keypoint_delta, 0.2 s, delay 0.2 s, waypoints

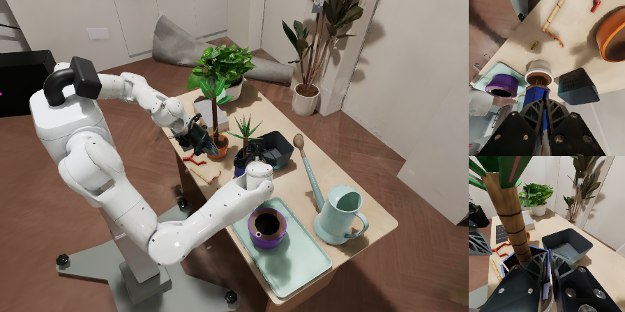R 74 861 781, -3 47 88, 100 1 3, 3. L -62 889 819, 66 75 -7, 10 0 99, 0. Camera 1082, 0 74 67, 100 0 0

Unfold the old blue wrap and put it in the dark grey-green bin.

R499501499506498502497498502 L536470479500499500500500500
